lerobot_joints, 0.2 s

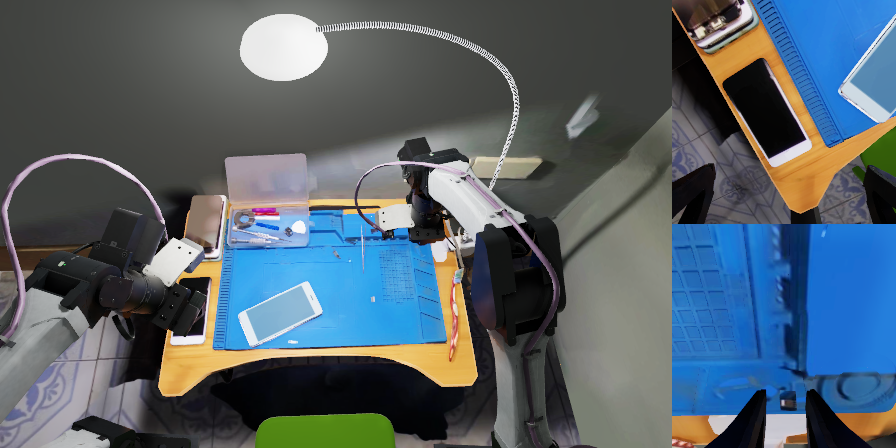R joints 16 135 108 -64 5 -77, 435 -204 19, 1 -10 -100, 100 6 0, 23. L joints -15 72 55 -59 2 10, 239 241 140, 23 -10 -97, -43 -90 -1, 89. Camera 19 -34 834, 47 2 -88, 3 -100 0
{"right_j1.pos": 16.0, "right_j2.pos": 135.4, "right_j3.pos": 107.6, "right_j4.pos": -63.5, "right_j5.pos": 5.4, "right_j6.pos": -77.3, "right_grip.pos": 25, "left_j1.pos": -14.7, "left_j2.pos": 71.6, "left_j3.pos": 55.0, "left_j4.pos": -58.9, "left_j5.pos": 2.2, "left_j6.pos": 10.1, "left_grip.pos": 99}

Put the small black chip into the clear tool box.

{"right_j1.pos": 16.0, "right_j2.pos": 135.8, "right_j3.pos": 108.0, "right_j4.pos": -64.8, "right_j5.pos": 5.9, "right_j6.pos": -77.2, "right_grip.pos": 25, "left_j1.pos": -14.5, "left_j2.pos": 71.4, "left_j3.pos": 55.0, "left_j4.pos": -59.0, "left_j5.pos": 2.5, "left_j6.pos": 10.1, "left_grip.pos": 100}
